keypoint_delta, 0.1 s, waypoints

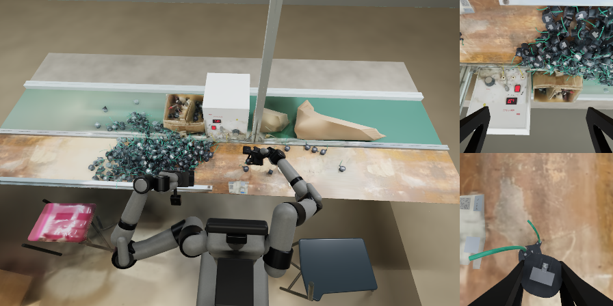R 102 1237 688, -58 81 4, 6 -1 100, 31. L -223 980 471, 3 83 56, -100 1 4, 89. Camera 1326, -1 86 52, 100 1 0

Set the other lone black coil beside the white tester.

R524503501500499508501499495
